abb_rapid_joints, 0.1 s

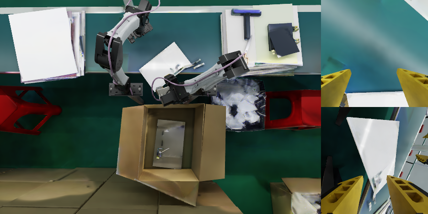R joints 114 68 29 -48 42 -7, 37 -38 61, 59 31 -75, 65 36 66, 48. L joints -22 97 69 -55 -12 -58, 313 138 84, 19 15 -97, 59 -81 -1, 94. Camera -192 -11 1021, 8 2 -100, 0 -100 -2
T_ROB_R: MoveAbsJ [113.5,68.0,29.3,-47.5,41.6,-7.0], vmax, fine, tool0;
T_ROB_R: g_MoveTo 48.4;
T_ROB_L: MoveAbsJ [-22.2,96.7,69.0,-55.3,-12.1,-57.8], vmax, fine, tool0;
T_ROB_L: g_MoveTo 94.1;

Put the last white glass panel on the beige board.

T_ROB_R: MoveAbsJ [114.7,70.5,27.3,-43.9,43.2,-5.3], vmax, fine, tool0;
T_ROB_R: g_MoveTo 47.5;
T_ROB_L: g_MoveTo 94.4;
